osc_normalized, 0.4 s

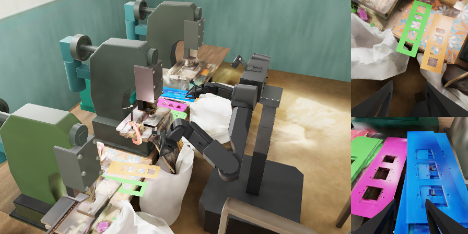R 500 -342 83, 85 14 -50, 17 -99 0, 45. L 332 473 243, 46 26 -85, 47 -88 -1, 47. Camera -181 1524 1246, 32 -76 -56, -92 -38 0

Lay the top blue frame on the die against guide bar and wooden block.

[0.021, 0.011, -0.011, 0.009, 0.007, 0.004, -0.16, -0.001, -0.003, -0.002, 0.000, -0.003, -0.001, 0.04]
